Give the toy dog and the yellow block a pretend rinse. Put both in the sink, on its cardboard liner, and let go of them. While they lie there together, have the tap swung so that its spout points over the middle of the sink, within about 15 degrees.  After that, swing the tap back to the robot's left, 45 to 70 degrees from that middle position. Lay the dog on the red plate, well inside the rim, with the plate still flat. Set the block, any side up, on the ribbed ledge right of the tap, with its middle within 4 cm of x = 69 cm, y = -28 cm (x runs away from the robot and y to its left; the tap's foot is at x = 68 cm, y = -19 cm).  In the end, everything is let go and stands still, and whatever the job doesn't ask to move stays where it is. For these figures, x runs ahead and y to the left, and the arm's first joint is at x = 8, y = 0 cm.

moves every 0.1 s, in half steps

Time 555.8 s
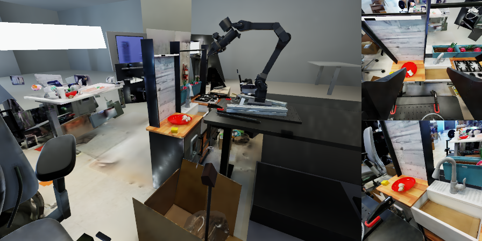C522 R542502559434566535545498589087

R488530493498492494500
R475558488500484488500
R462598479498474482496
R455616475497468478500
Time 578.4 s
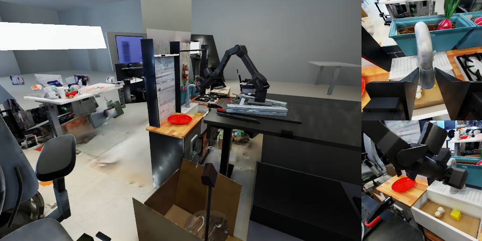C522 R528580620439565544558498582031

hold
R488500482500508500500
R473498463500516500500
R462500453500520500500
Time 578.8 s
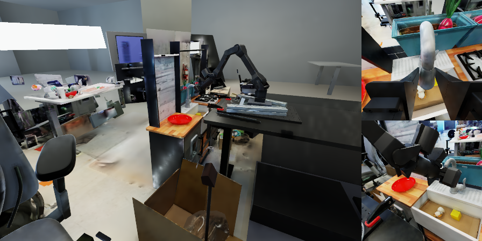C522 R524580616443566549563498577031

R459500460500520500500
R453498469500518500500
R448498472500518500500
R446498480500518500500
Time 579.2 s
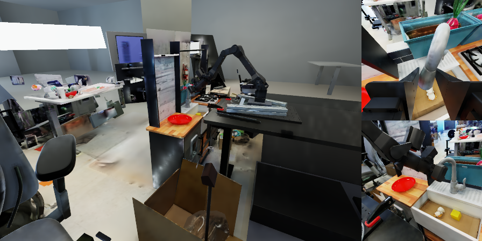C522 R515580609450566556573496569031

R448496486501518502500
R470496494501512502528
R489498498500504500528
R501500502500500500514
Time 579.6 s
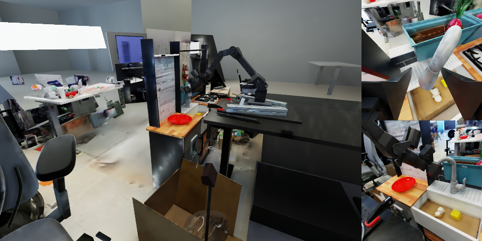C522 R510580608454565560577497564060

hold
hold
hold
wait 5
R516502477
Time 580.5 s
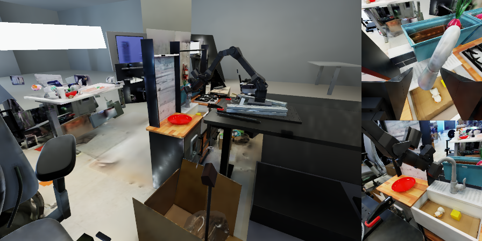C522 R511580608453565560577497564057

R531502453
R554510443499498498500
R566514447499496498500
R576536496492482491500
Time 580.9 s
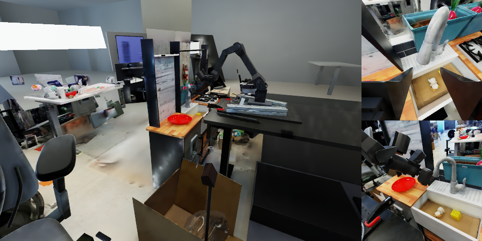C522 R522582599453567558575496566057

R580550541487468484500
R580556572485462481507
R576558572486462483507
R566566576486462483507
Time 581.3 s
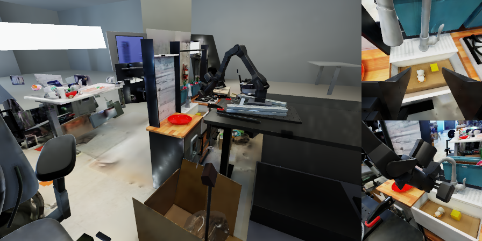C522 R536594611448577538556497583066

R562574572486460483500
R539588563490474488500
R522596555495488496500
R502584537
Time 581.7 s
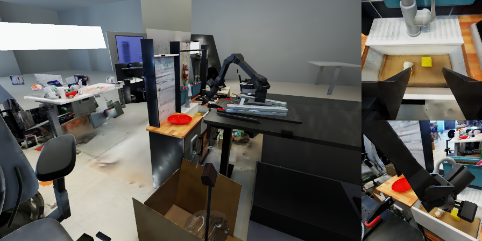C522 R543612622448582524543500590068

R498568523
R497534514
R498510504
hold
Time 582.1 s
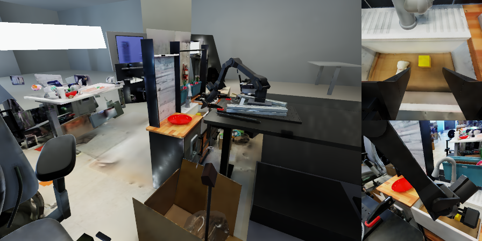C522 R543618624448582524542500591068

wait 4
R486524504500502500500
R471548507498506501500
R464562507496506501500
R465564509494506502500
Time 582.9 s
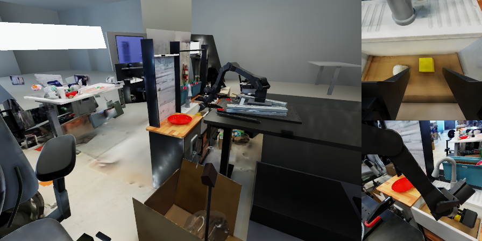C522 R537627625448582524545502589068

R472560511
R478554510
R486542504
R489534502
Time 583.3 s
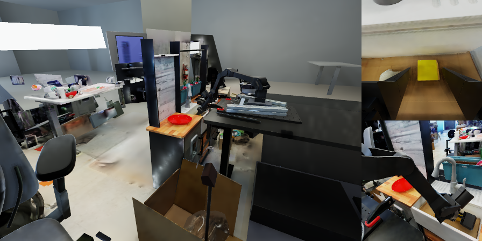C522 R534637627449582524546503589068

R496518501500500500460
R498506501500500500460
R500502500500500500468
R500502500500500500486
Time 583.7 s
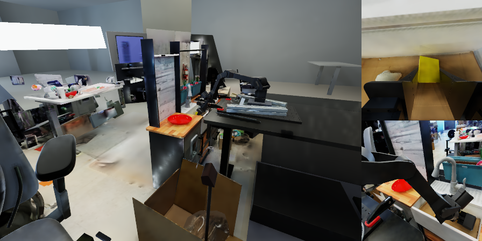C522 R533638627449582524546503589033

R500502500500500500488
R500502500500500500488
R500500500500500500488
R500474500
R501450502
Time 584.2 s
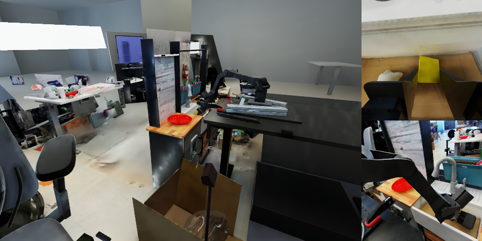C522 R533636627449582524546503589033

R502422503
R502410506
R507406517503498501490
R511408528506496501490
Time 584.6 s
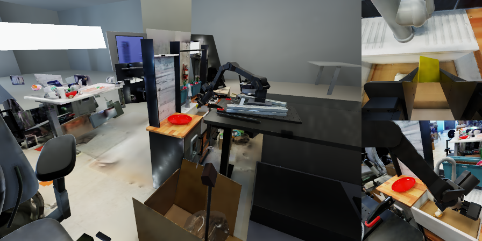C522 R534618630448582525545502589033

R513428530504494499490
R513446527504494499490
R507472514
R501490504
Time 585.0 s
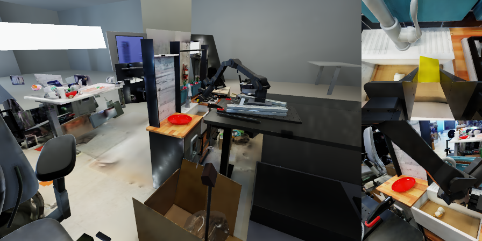C522 R536609634447581525543500591033

hold
hold
hold
hold
R486496530504506509490
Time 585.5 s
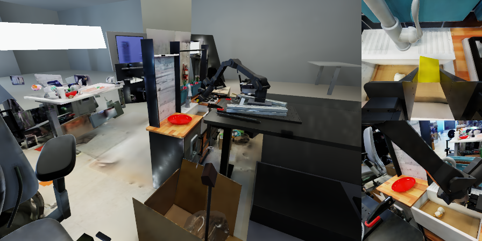C522 R535609635447581525543500590033

R473492561509512518490
R463492575513516523490
R457496573511516521490
R454510554508508512490
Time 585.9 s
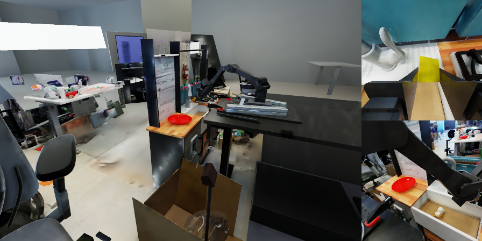C522 R528609649440571537552500585033

R454520535
R469526515
R484524505
R497516502500500500522
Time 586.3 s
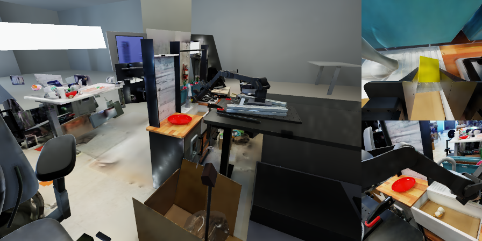C522 R522614652439570537552499586035

R498506501500500500522
R498498501500500500517
hold
hold
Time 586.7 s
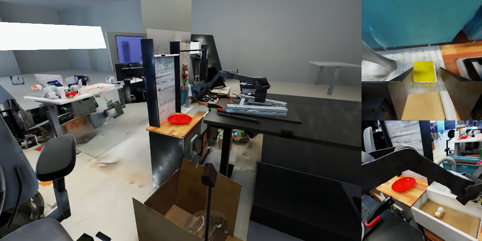C522 R522614652439570537552499586055

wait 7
R525480491
R545458478
R564454463498500497500
R569456448497498492500
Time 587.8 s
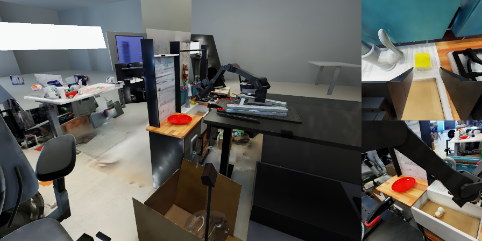C522 R532607647441572536552500585055

R569478416492494484500
R567496391487490477500
R538510372486490475509
R511516366487490477509
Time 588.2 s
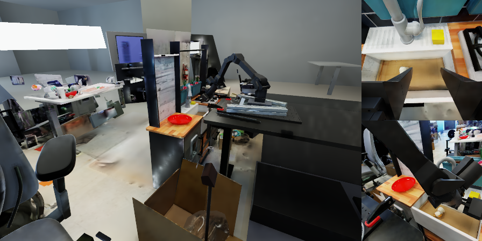C522 R542606624450583526546500589062

R480530374490492480512
R468544385492492484507
R471556423496496491505
R476560456
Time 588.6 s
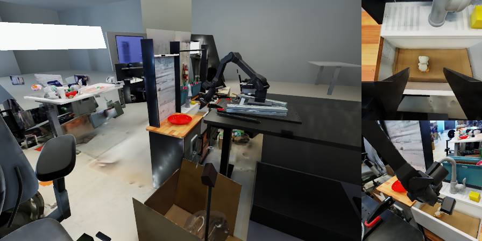C522 R537615604457588520542500591072

R488536486
R495510496
hold
hold
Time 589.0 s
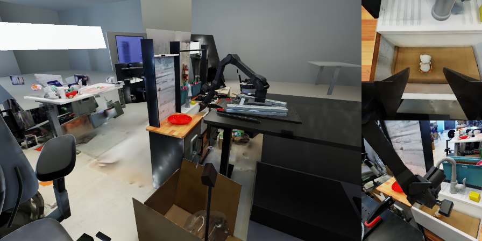C522 R536618603457588521542499591072

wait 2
R492524505495502496500
R485550510491506489500
R480564510490506485500
R479566509490506485500
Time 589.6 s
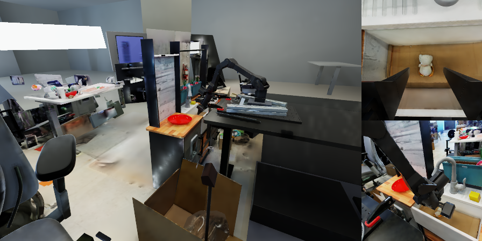C522 R534628605464592517545501589072

R484560508495504492500
R486552507
R490540507
R491530504
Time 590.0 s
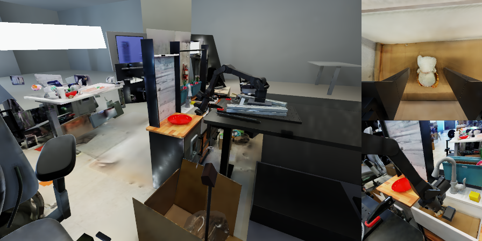C522 R531638606467593516546501589072

R494516502500500500460
R498506501500500500460
R500500500500500500460
R500500500500500500477
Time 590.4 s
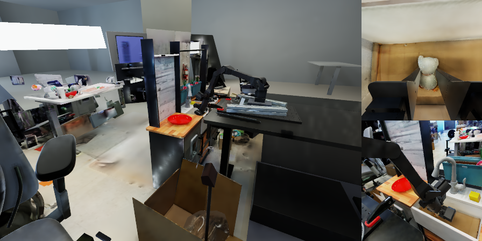C522 R531639606467593516546501589026

R499500498500498500486
R500500500500500500488
R500500500500500500488
R500500500500500500489
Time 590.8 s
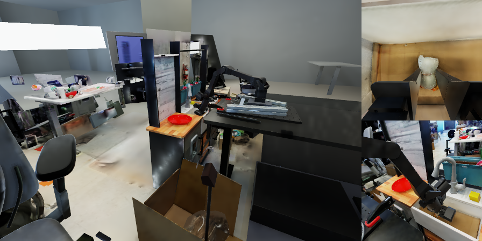C522 R531639606467593516546501589023

R503476501500500500490
R505452497500500500491
R511428495501498502491
R514418493503498505490
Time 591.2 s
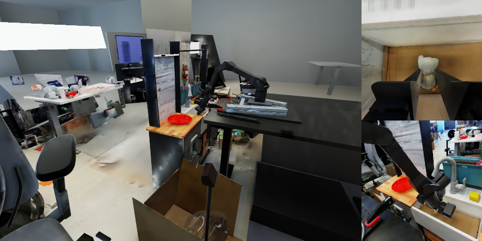C522 R532629606466593516546501589022

R518410491505496508490
R521408491509494511490
R518424491509494511490
R516444492507496507490
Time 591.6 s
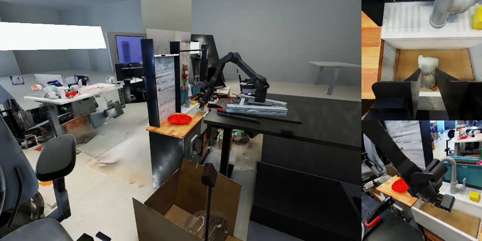C522 R535612604459589520543499590021

R507470496
R502490499
hold
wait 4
R488490474
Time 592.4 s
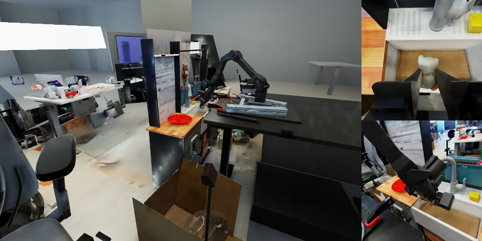C522 R536609603458589520542499591021

R476478449
R462470417
R455466403
R441470395499498498490
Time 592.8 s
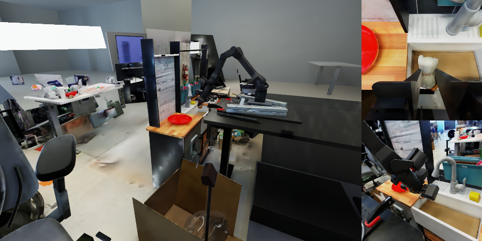C522 R528603587459589520541499591021

R432476396498498497490
R425486401497496495490
R418492403497496495490
R415496407497494492490
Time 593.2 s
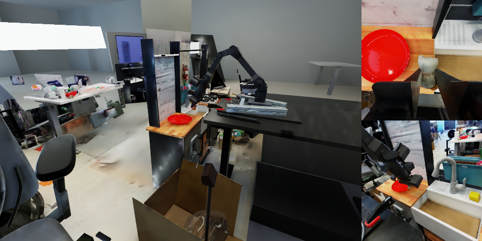C522 R512600567461590517538499592021

R417498406497496492490
R417498406498494494490
R417500406498494494490
R430518426498496494490
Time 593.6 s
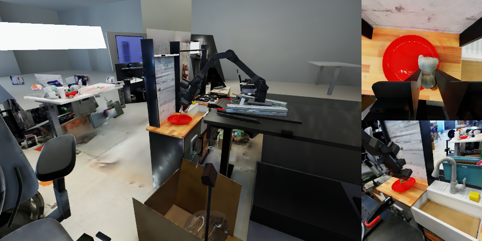C522 R496601548465592515534498594021

R441536446498498497490
R466548474
R484550494
R495542503
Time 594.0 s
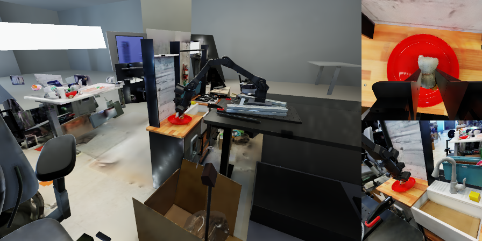C522 R490610543466593514533498594021

R498534501
R500518500502500499540
R500506500502500499540
R499500503500502500535
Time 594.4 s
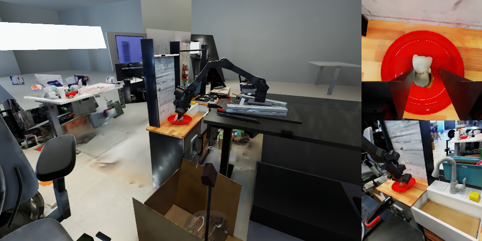C522 R490613543467593515533497594059

R500500500500502500514
hold
hold
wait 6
R506472498
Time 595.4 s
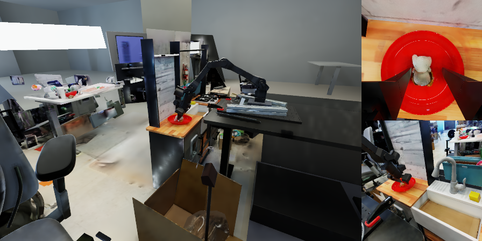C522 R490613543467593515534497594066

R511448495
R521424491500500500506
R530418483500498500506
R542412477500498500512
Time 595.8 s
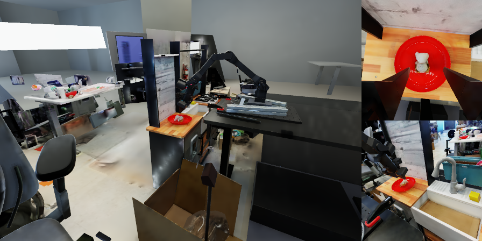C522 R494598541467593515533497594075

R547408474500500500509
R542424480500500500509
R532442484
R518472491
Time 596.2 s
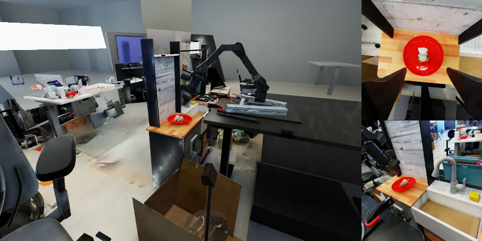C522 R501584537466593515533497594086

R505490497
hold
hold
hold
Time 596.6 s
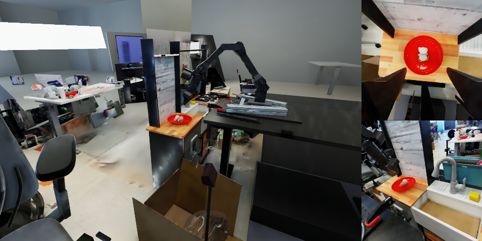C522 R501583537466593515533497594086

hold
hold
hold
hold
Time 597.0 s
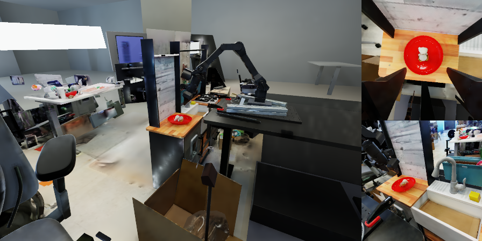C522 R501583537466593515533497594086

hold
hold
hold
hold
